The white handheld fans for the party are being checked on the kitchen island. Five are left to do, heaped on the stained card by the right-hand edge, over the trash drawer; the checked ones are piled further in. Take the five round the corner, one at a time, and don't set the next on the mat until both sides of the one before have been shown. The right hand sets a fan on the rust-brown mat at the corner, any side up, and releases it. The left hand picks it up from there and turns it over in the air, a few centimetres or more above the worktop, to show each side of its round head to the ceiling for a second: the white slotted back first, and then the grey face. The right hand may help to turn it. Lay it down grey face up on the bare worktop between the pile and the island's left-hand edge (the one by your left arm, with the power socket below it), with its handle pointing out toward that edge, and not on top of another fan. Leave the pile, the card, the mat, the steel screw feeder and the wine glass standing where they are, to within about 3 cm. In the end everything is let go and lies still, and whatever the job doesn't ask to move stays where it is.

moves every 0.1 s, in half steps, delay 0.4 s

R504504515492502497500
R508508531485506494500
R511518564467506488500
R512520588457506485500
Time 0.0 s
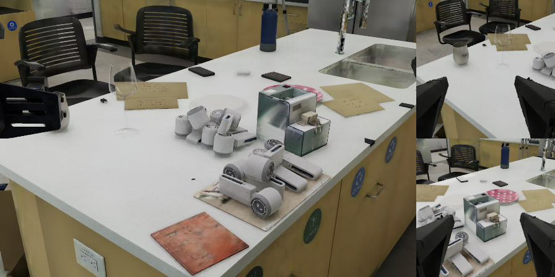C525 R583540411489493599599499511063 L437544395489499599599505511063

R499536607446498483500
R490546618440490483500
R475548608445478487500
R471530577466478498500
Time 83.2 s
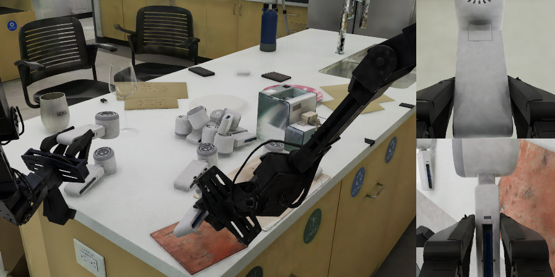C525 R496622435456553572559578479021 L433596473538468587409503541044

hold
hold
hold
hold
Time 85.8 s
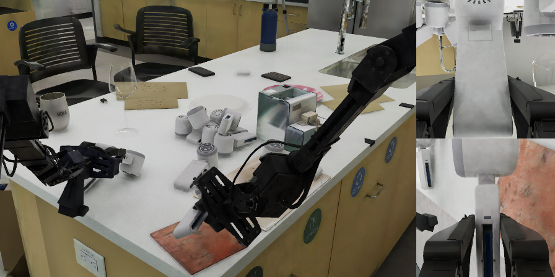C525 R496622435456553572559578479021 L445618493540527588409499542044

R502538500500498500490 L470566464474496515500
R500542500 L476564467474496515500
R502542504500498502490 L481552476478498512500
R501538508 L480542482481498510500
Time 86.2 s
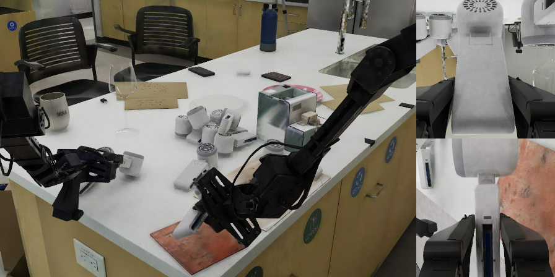C525 R496624435455553572559578479021 L443624489539536585410498543045

R501528510 L481534488485498508500
R501518512500500502490 L483528490489496509500
R503508512 L485516494493496505500
R507508513 L486512496496496503500
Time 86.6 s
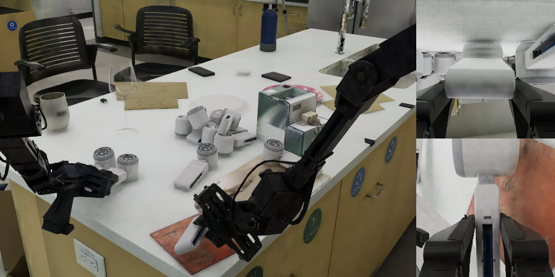C525 R496632433454554570560578480021 L441633484536549579410497543044

R509508511498504500521 L486510498498496502514
R507506511498504500522 L488508499498496502514
R507504511500504502517 L488506499498496502509
R507504511 L488506499
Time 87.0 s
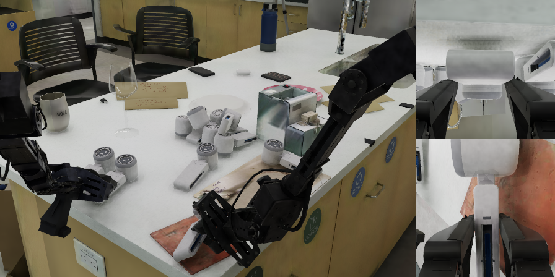C525 R495634433452553570560578482021 L441635483535553577410496544044

R507504511 L490506499
R507504511 L490506499
R507502511 L490506499
R516502500 L489492493
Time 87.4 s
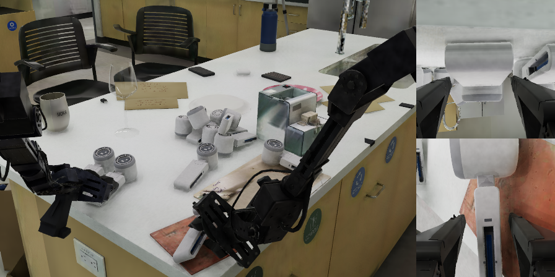C525 R495634433453553570560578481041 L440635483534553577410496543057

R525500489 L485478488
R540494472 L482446480
R549484464 L476408481
R546460465 L485396476501496492505
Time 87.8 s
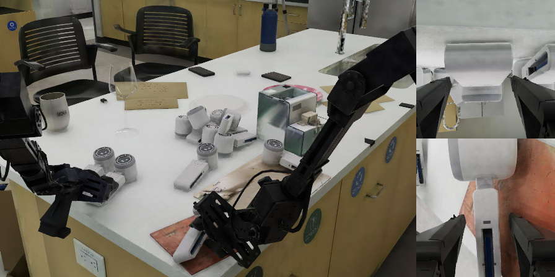C525 R496634434453553571559578481041 L440636483534554577410496543057

R540442471 L496402469498494486505
R525424491504496500500 L526430465490488467500
R515418506506492501500 L551450464483482454500
R503424539514486498521 L576472457474476434500
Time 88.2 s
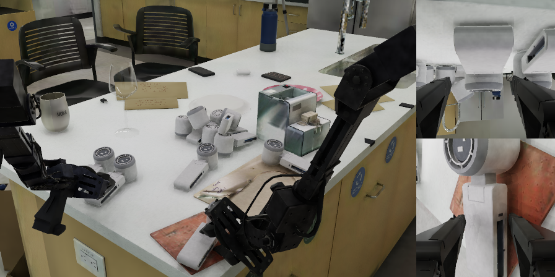C525 R503633428453554570560578480041 L439628478534555576409499542059

R497436560521480496521 L598480453469472422500
R492446588527474493512 L609482445460468411500
R489446607533470492500 L614482437455464402500
R506454622538466484500 L609478428448460397500
